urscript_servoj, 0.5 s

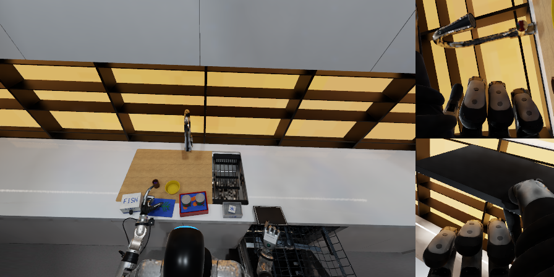R joints 25 -49 10 13 -33 16 -74, 229 -381 47, 90 -24 -36, -35 11 -93, 6, tips -2 -85 138, -2 -108 139, 3 -82 91, 19 -84 92, 32 -91 85. L joints 10 45 2 -17 -27 -10 12, 321 194 150, 53 -81 23, 81 57 15, 82, tips -13 51 139, -15 155 138, 6 89 85, 19 95 84, 32 100 78. Camera -66 -42 963, 71 -1 -71, 1 -100 3
servoj([0.4283, -0.8555, 0.1728, 0.2271, -0.5846, 0.2822, -1.2943]) # right
rq_move(235) # right
set_thumb([-0.002, -0.085, 0.138]) # right
set_index([-0.002, -0.108, 0.139]) # right
set_middle([0.003, -0.082, 0.091]) # right
set_ring([0.019, -0.084, 0.092]) # right
set_little([0.032, -0.091, 0.085]) # right
servoj([0.1694, 0.7899, 0.0343, -0.3002, -0.4711, -0.1729, 0.2105]) # left
rq_move(0) # left
set_thumb([-0.013, 0.051, 0.139]) # left
set_index([-0.015, 0.155, 0.138]) # left
set_middle([0.006, 0.089, 0.085]) # left
set_ring([0.019, 0.095, 0.084]) # left
set_little([0.032, 0.100, 0.078]) # left

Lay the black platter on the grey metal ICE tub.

servoj([0.4260, -0.8565, 0.1602, 0.2280, -0.5898, 0.2772, -1.3010]) # right
rq_move(255) # right
set_thumb([-0.003, -0.085, 0.138]) # right
